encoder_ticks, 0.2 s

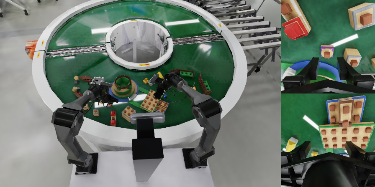R joints 20 107 -80 5 51 -33, 390 -135 100, 27 14 -95, -77 62 -13, 85. L joints -15 102 -63 -2 41 4, 359 203 52, 25 -8 -97, 30 95 0, 37. Camera -181 28 920, 57 -4 -82, -5 -100 1
2273,3270,1135,2101,2633,1675,85,1874,3214,1333,2024,2518,2096,37

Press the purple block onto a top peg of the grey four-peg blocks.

2258,3274,1146,2030,2531,1749,85,1874,3212,1340,2019,2511,2101,36
